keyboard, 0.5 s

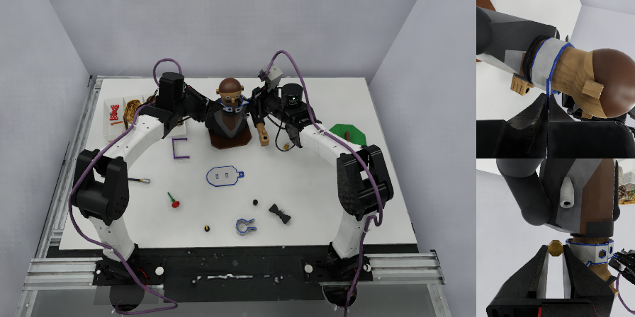R 60 768 666, -65 22 73, -75 -2 -66, 17. L -41 756 627, 60 47 65, 33 -88 33, 3. Camera 962, 2 87 50, 100 -3 0

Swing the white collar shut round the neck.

R> a11 s11 e8 x17 L> d4 s4 q7 x3
